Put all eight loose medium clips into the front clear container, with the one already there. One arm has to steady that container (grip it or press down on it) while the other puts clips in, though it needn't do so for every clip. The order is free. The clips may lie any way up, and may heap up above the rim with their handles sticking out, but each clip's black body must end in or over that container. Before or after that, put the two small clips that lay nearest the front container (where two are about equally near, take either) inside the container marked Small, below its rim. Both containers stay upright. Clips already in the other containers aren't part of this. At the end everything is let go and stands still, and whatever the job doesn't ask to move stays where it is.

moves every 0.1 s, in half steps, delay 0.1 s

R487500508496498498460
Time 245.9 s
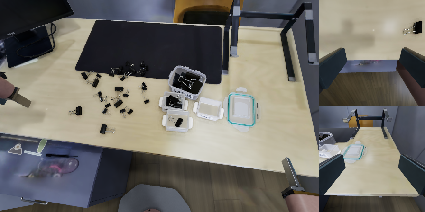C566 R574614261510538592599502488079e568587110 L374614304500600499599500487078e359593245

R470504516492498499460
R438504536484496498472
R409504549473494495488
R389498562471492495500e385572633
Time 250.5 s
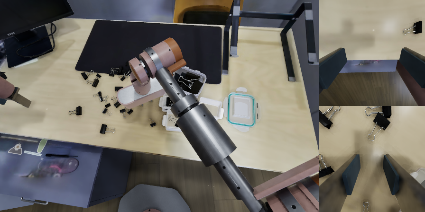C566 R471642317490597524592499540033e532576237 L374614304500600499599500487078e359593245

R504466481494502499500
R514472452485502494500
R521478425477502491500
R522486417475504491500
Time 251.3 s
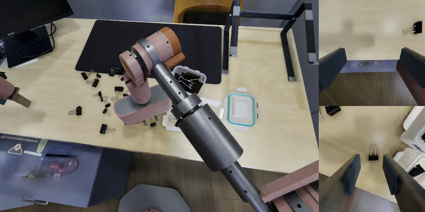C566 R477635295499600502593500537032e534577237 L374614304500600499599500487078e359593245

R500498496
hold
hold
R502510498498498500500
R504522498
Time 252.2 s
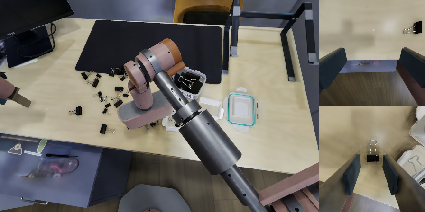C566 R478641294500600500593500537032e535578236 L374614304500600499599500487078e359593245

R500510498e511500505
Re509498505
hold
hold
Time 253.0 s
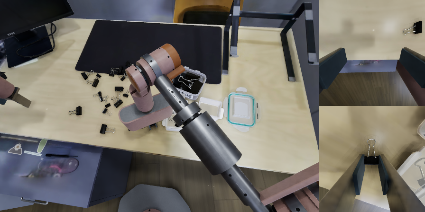C566 R478644294500600500593500538019e536579236 L374614304500600499599500487078e359593245

R500500500500500500495
R500500500500500500495
R500500500500500500495
R500482500500500500505
R500464500
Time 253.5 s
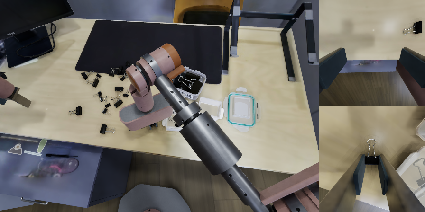C566 R478643294500600500593500538018e536578236 L374614304500600499599500487078e359593245

R512442503500504500500
R525426507500510500500
R560440517502526502500
R593460523502538502500
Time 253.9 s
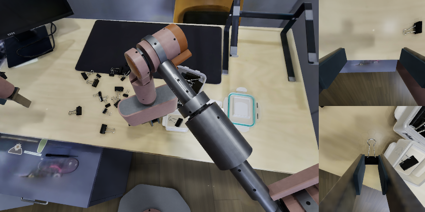C566 R483631294500600500595500532018e540577238 L374614304500600499599500487078e359593245

R620476528500546500500
R632486528500552500500
R632488528500552500500
R630488527500550500500
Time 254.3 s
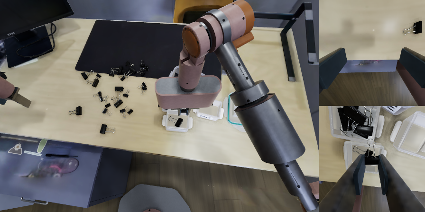C566 R507626300500600501600500497018e553579238 L374614304500600499599500487078e359593245

R597502520500538500500
R564516514500524500500
R529528505500512500500
R508534501
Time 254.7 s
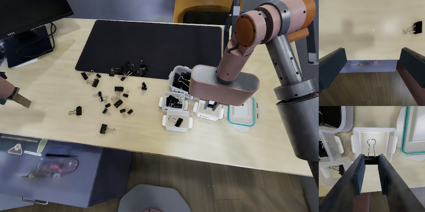C566 R525627304500600501596500473018e563581237 L374614304500600499599500487078e359593245

R502522500
R502506500
hold
hold
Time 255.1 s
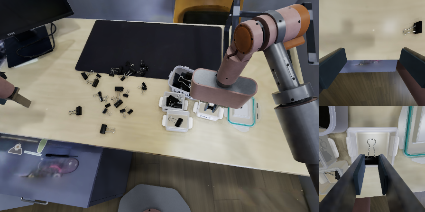C566 R525631304500600501596500471018e563582235 L374614304500600499599500487078e359593245

R502512502
R506522503
R506532501
R504540502
R502532500
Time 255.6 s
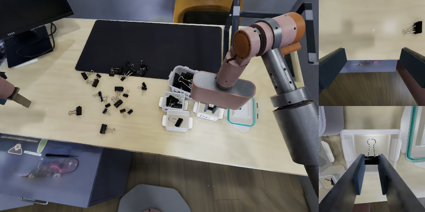C566 R526636305500600501596500471018e564583234 L374614304500600499599500487078e359593245

R502522498
R500510498
hold
hold
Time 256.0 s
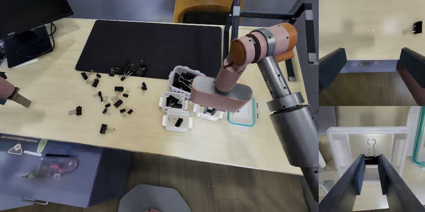C566 R526639304500600501596500471018e563584233 L374614304500600499599500487078e359593245

hold
R500500500500500500514
R500500500500498500506
hold
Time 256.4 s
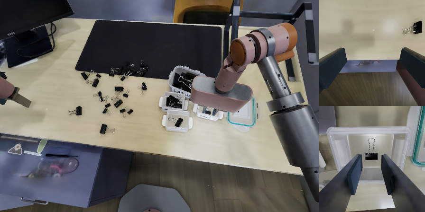C566 R526639304500600501596500471027e563584233 L374614304500600499599500487078e359593245

hold
hold
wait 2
R500486500
R500472500
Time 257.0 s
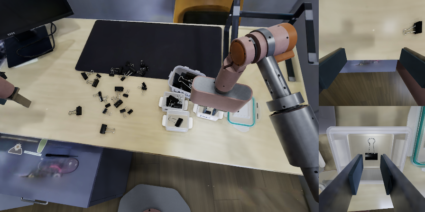C566 R526639304500600500596500472025e563584233 L374614304500600499599500487078e359593245

R500454500
R500438502
R480448504502494502500
R462464505504486503500
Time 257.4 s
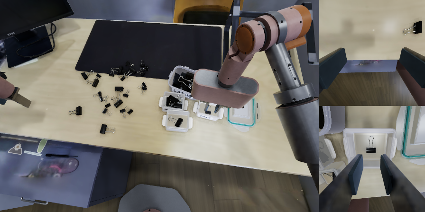C566 R526630304500600501596500473025e563582236 L374614304500600499599500487078e359593245

R426482505509470507500
R394492505511456509500
R378496505515452508500
R374498505517450508500
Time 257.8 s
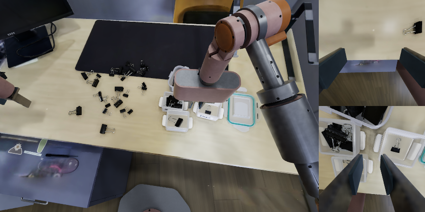C566 R510626305495600507600506497025e558581237 L374614304500600499599500487078e359593245

R371500503517450506500
R371500503517450506500
R371500503519450504500
R373500503520452502500
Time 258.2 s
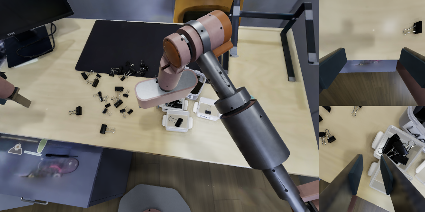C566 R483626307486598516593508536025e547579238 L374614304500600499599500487078e359593245

R381502502520456502500
R389506501520460502500
R424518501514472500500
R456528499506484499500
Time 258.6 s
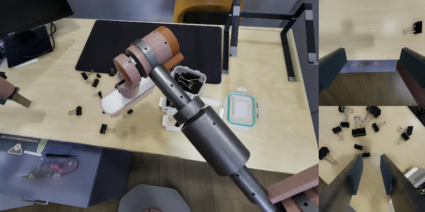C566 R459627308478594525577501564025e537577238 L374614304500600499599500487078e359593245

R482532498502494500500
R496534498
R500520498
R500506498
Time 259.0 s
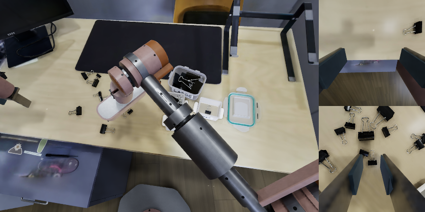C566 R456633308477594526574500567025e535578237 L374614304500600499599500487078e359593245

hold
hold
R502512500500494500511
R506524499500488500511
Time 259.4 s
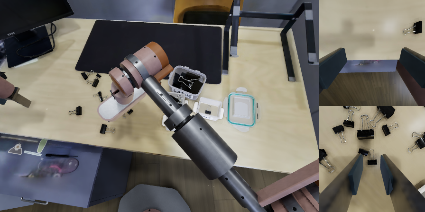C566 R456634308477594525573500568029e535578236 L374614304500600499599500487078e359593245

R506536497500492500500
R504542498500496500500
R502534498
R502522498
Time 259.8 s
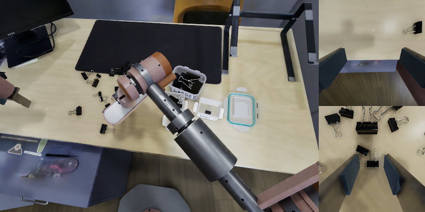C566 R456640308475594525569499572035e536580235 L374614304500600499599500487078e359593245

R500510498
Re505494507
Re505494507
hold
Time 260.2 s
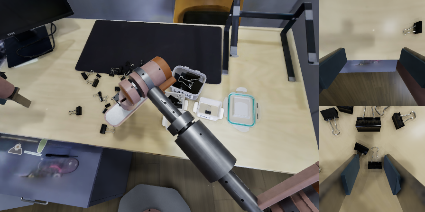C566 R455642307474594524569500572035e536580235 L374614304500600499599500487078e359593245

hold
R502502502500500500477
R502500502500500500477
R500500500500500500493
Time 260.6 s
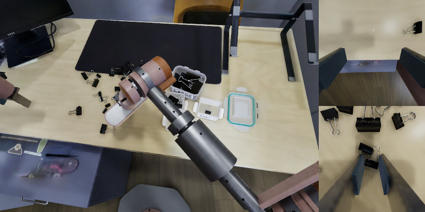C566 R455642307474594524569500572020e536580235 L374614304500600499599500487078e359593245

R500502500500500500493
R500502500500500500493
R500486500
R500470500
R512448501500498498490
